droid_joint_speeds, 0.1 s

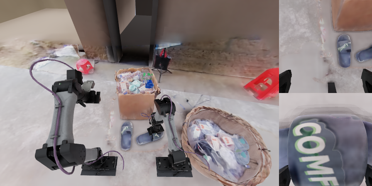R joints 13 149 57 1 -1 -5, 289 -160 64, -1 1 -100, 32 -95 -1, 90. L joints 12 76 91 -78 6 10, 283 272 577, 45 -1 -89, 0 -100 1, 89. Camera -125 -25 1107, 66 1 -75, 1 -100 -1

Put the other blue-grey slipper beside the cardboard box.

[-0.01, -0.02, -0.02, 0.00, 0.00, -0.01, 0.00, 0.00, 0.00, 0.00, 0.00, 0.00, 0.00, 0.00]
